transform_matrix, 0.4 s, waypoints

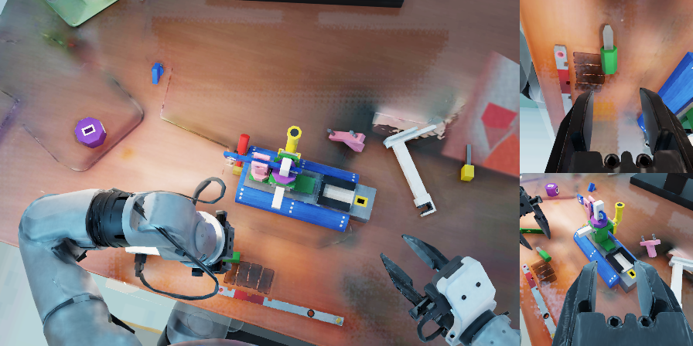R 222 -136 183, 54 77 -35, 82 -57 -1, 32. L 181 74 59, 7 -26 -96, 98 20 2, 39. Camera 97 3 961, 22 6 -97, 26 -96 0
right matrix: 0.204 0.819 0.537 0.222 0.282 -0.574 0.769 -0.136 0.937 -0.005 -0.349 0.183; gripper: 0.032
left matrix: -0.185 0.980 0.068 0.181 0.946 0.197 -0.260 0.074 -0.268 0.017 -0.963 0.059; gripper: 0.039

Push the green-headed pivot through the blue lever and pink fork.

right matrix: 0.206 0.818 0.537 0.222 0.282 -0.575 0.768 -0.135 0.937 -0.007 -0.349 0.182; gripper: 0.033
left matrix: -0.185 0.981 0.052 0.179 0.947 0.192 -0.257 0.063 -0.263 0.002 -0.965 0.017; gripper: 0.040
